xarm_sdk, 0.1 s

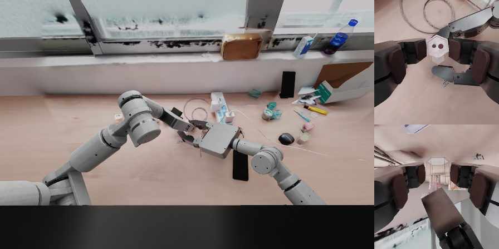R 535 15 20, 51 74 -45, -82 58 3, 55. L 542 8 64, 39 -31 -87, -65 -76 -1, 42. Base. Head 0 58. Camera 65 -1 822, 53 0 -85, 0 -100 0
right.set_servo_cartesian([535.3, 14.6, 19.8, 176.3, 63.3, -128.7])
right.set_gripper_position(460)
left.set_servo_cartesian([542.0, 8.2, 64.0, -179.2, -29.9, -40.7])
left.set_gripper_position(352)
base.move(0.0, 0.0, 0.0)
head.move(0.0, 58.0)

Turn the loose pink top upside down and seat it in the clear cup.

right.set_servo_cartesian([535.3, 14.5, 19.8, 176.2, 63.2, -128.7])
right.set_gripper_position(455)
left.set_servo_cartesian([540.5, 10.2, 61.8, -179.2, -29.9, -40.7])
left.set_gripper_position(347)
base.move(0.0, 0.1, 0.0)
head.move(0.0, 57.9)
